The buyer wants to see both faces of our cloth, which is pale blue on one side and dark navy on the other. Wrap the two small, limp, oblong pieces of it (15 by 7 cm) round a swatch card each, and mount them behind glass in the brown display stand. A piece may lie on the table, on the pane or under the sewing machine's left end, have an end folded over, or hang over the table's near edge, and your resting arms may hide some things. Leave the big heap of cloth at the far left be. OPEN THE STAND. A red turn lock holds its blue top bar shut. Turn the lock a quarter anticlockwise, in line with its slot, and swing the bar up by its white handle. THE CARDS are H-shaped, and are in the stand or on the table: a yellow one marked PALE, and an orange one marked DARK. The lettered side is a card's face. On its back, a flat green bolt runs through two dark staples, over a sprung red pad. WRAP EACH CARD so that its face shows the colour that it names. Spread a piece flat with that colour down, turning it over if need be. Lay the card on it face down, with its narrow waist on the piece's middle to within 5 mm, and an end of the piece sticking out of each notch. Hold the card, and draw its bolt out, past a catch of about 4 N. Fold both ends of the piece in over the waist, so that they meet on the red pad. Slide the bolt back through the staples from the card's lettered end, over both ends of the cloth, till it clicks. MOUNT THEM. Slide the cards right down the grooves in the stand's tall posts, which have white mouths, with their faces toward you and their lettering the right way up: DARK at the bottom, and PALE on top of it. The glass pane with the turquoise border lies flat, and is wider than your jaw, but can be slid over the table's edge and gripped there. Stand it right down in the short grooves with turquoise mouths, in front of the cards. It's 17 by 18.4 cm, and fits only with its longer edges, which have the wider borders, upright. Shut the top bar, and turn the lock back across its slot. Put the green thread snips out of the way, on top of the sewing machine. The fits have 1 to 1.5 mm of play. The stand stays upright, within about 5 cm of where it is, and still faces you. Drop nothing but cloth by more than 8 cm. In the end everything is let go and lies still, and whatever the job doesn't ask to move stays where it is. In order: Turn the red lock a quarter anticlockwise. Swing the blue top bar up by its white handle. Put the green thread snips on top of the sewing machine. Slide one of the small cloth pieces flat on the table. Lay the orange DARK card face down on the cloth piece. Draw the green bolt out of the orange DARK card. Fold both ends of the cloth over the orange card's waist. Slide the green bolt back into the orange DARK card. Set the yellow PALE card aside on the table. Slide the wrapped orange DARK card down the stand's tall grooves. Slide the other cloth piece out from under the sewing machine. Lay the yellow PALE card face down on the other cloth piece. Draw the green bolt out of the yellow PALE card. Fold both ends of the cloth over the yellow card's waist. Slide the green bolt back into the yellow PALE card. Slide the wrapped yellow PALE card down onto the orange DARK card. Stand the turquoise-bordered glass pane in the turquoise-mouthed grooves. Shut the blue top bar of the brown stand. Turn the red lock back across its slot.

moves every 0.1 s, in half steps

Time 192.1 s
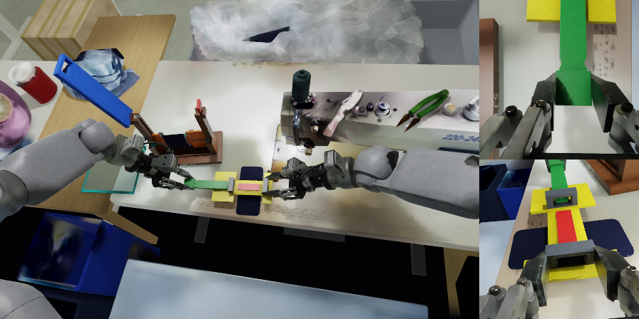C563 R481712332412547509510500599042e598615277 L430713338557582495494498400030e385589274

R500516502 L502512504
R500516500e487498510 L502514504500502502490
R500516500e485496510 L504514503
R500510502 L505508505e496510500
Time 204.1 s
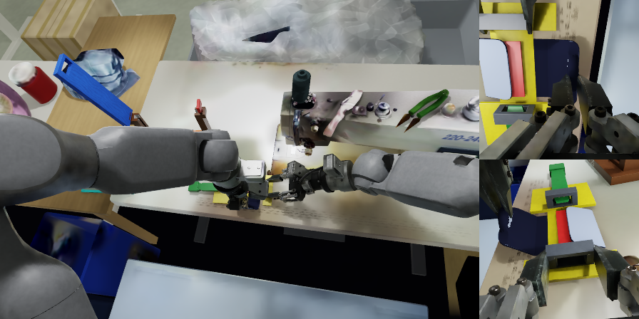C563 R481717332412547509510500599042e594616280 L469711320508600501492501400008e419566284

L505482540
L504490534
L502496518
L502500514
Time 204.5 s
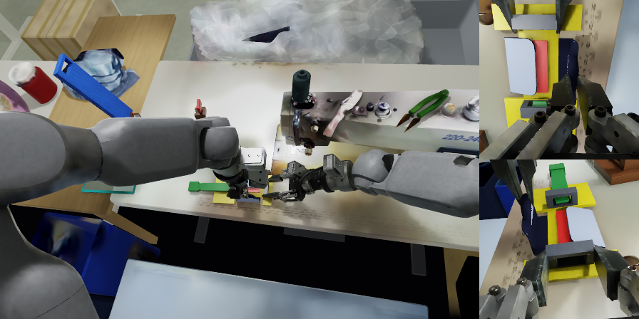C563 R481717332412547509510500599042e594616280 L469709325508600501492502400008e420566284

L501504512
L502504516
L502504516
L502504516
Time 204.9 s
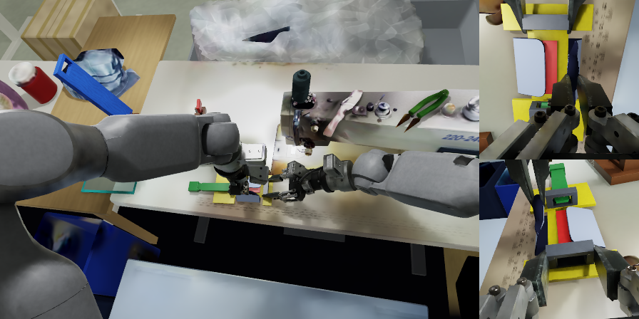C563 R481717332412547509510500599042e594616280 L470710328508600501492502400008e421567285

L502504514
L501502510e493512505
L500502504e490510503
hold
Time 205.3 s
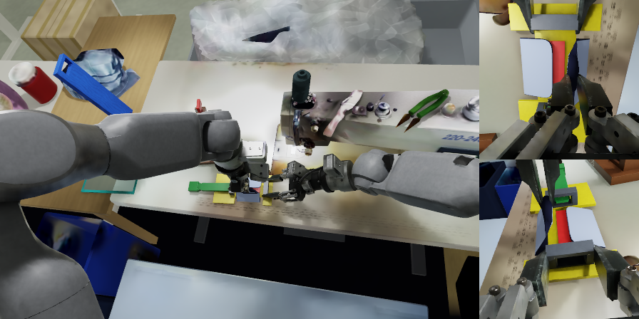C563 R481717332412547509510500599042e594616280 L470711330508600501492502400008e421569286

hold
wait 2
L500500500500500500516
L500500500500500500516
L500500500500500500514
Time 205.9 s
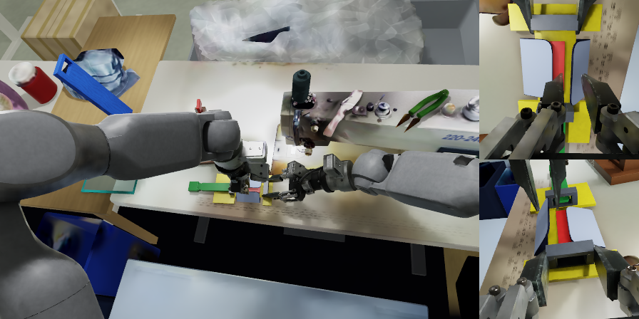C563 R481717332412547509510500599042e594616280 L470710330508600501492502400021e421569286

L500500500500500500505
hold
hold
hold
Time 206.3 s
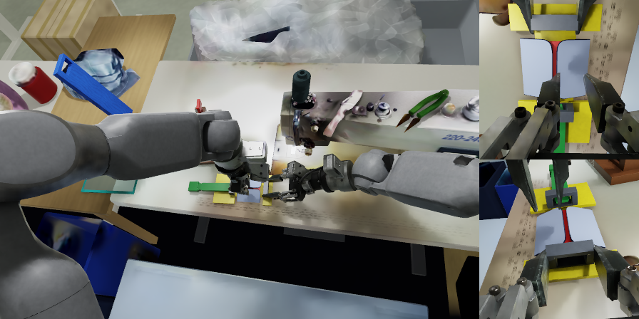C563 R481717332412547509510500599042e594616280 L470710330508600501492502400023e420569286

L494480513
L487462526500500498500
L462470533501498492508
L436490524500498486508
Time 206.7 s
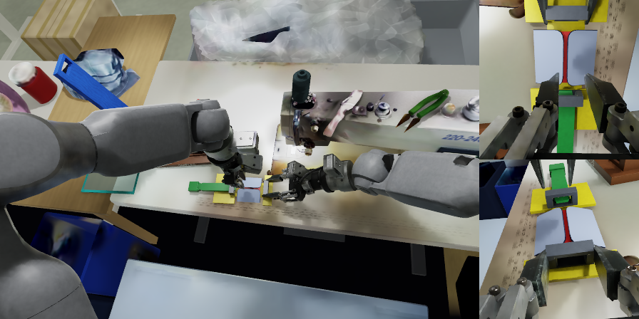C563 R481717332412547509510500599042e594616280 L468706333511599501492502400025e418567284

L425504511498498486506e425516477
L429504511499498488508
L431504511498498486507
L429506511498498486505
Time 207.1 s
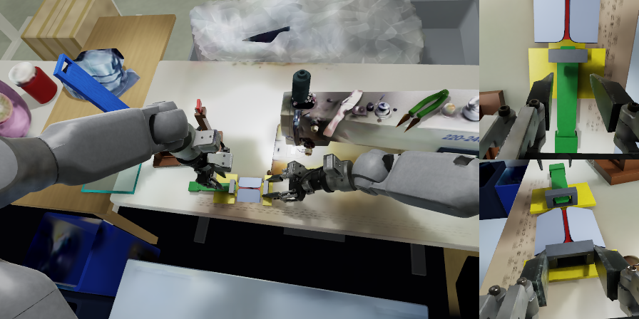C563 R481717332412547509510500599042e594616280 L452707335522598499492501400036e402571279

L427508511498498486508
L427508511498498486507
L431508511499498488506
L455504508499498494500
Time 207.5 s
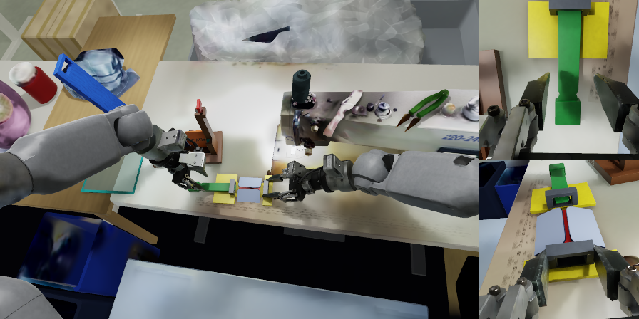C563 R481717332412547509510500599042e594616280 L439708337531595498493501400043e393576275

L465502506499498494507e472520487
L467502506499500494507e470522488
L465504506499498494505
L477502507499500494500
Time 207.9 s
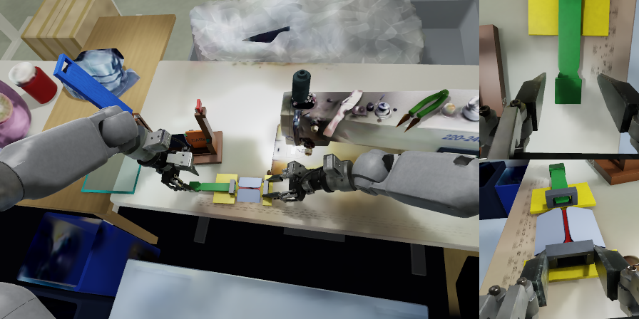C563 R481717332412547509510500599042e594616280 L433709337535594498493500400049e388579273

L481502506
L482502504501498496500
L484500502
L482502502500500498500
